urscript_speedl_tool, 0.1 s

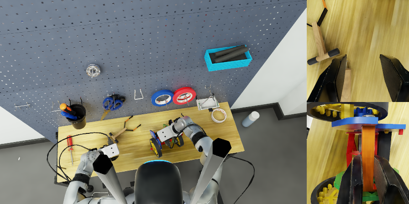R 68 1020 305, -44 90 -8, -46 -14 88, 13. L -174 1048 238, 49 79 36, 36 19 -91, 41. Camera 1128, 1 90 43, 100 -1 0

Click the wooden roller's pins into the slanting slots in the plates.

speedl(in_tool([0.036, -0.003, 0.009, 0.00, 0.11, -0.35]), a=5) # right
rq_move(255) # right
speedl(in_tool([-0.096, -0.035, 0.008, 0.05, -0.36, 0.10]), a=5) # left
rq_move(126) # left
